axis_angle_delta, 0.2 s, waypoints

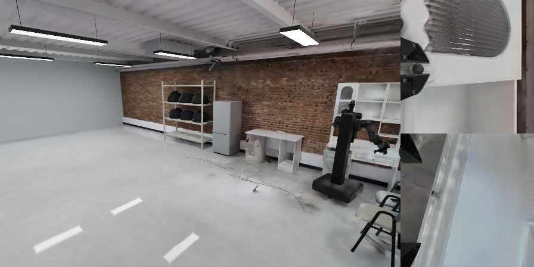R 250 -354 33, 63 38 -68, 52 -85 0, 108. L 513 229 839, 71 21 67, 28 -96 1, 18. Camera -3850 -1352 1109, 53 82 -23, 84 -54 0

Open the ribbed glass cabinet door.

right position: 0.0 0.0 0.0; rotation: -0.16 0.54 0.83 0.3; gripper: 10.8
left rotation: 0.50 -0.04 -0.86 0.3; gripper: 0.0
